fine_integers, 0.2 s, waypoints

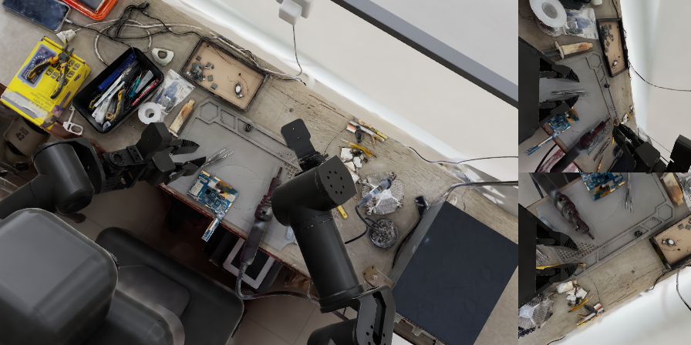R 430 -212 49, 10 10 -99, 85 -53 3, 28. L 345 36 51, 55 -45 -70, -48 -86 17, 29. Camera 219 -201 1363, 12 7 -99, 50 -87 0
43002,-21207,4856,-27048,-15008,-2198,2844,34539,3566,5101,25541,-5769,9835,2888

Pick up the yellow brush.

44093,-21825,4492,-26886,-15494,-1664,2762,34887,2604,4715,25525,-5814,9825,2776
